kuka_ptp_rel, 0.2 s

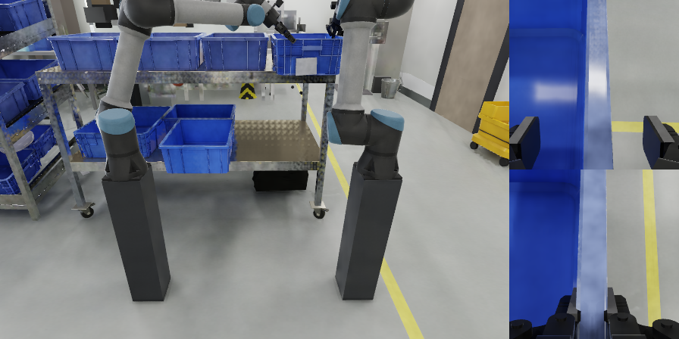R joints -189 -80 82 -126 -85 -8, 699 -438 648, 57 0 -82, 0 -100 0, 10. L joints -240 -67 70 -137 -112 22, 432 -179 663, 0 -74 -67, -100 1 0, 60. Camera -1045 -3 758, 89 -1 -45, -1 -100 0

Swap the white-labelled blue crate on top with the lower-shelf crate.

R: GRIP(0.0)
L: PTP_REL {A1 -0.02, A2 0.08, A3 0.16, A4 -0.26, A5 0.01, A6 -0.02}
L: GRIP(59.8)
